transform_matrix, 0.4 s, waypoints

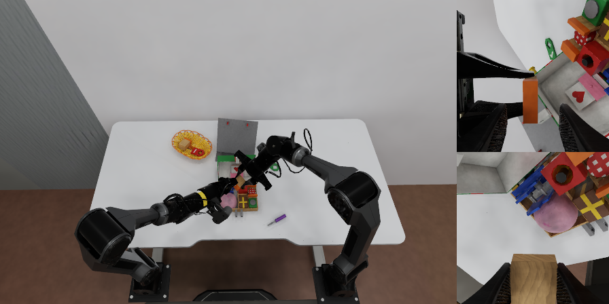R 288 -1 164, -6 50 -86, -64 -68 -35, 31. L 260 37 176, 57 -70 -44, -5 50 -86, 42. Camera -156 42 1027, 54 0 -84, 1 -100 0
right matrix: 0.763 -0.644 -0.055 0.288 -0.537 -0.679 0.501 -0.001 -0.360 -0.352 -0.864 0.164; gripper: 0.031
left matrix: -0.822 -0.055 0.567 0.260 -0.514 0.503 -0.695 0.037 -0.247 -0.863 -0.441 0.176; gripper: 0.042

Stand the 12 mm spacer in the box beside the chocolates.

right matrix: 0.763 -0.644 -0.055 0.288 -0.537 -0.679 0.501 -0.001 -0.360 -0.353 -0.864 0.164; gripper: 0.018
left matrix: -0.820 -0.047 0.570 0.260 -0.513 0.502 -0.696 0.037 -0.254 -0.864 -0.436 0.178; gripper: 0.000
